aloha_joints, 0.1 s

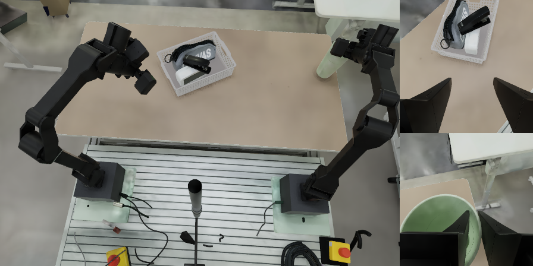R joints -17 113 93 -20 -7 0, 537 -555 172, 76 -12 -64, -21 -98 -7, 9. L joints -28 87 90 -59 5 19, 332 216 249, 46 -34 -82, -72 -69 -11, 54. Camera -164 1 965, 37 2 -93, 6 -100 1
[-0.484, 1.517, 1.572, -1.021, 0.089, 0.327, 0.63, -0.303, 1.969, 1.619, -0.346, -0.119, -0.006, 0.10]

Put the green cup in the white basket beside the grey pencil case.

[-0.484, 1.517, 1.572, -1.021, 0.089, 0.327, 0.64, -0.235, 1.913, 1.679, -0.446, -0.115, -0.003, 0.00]
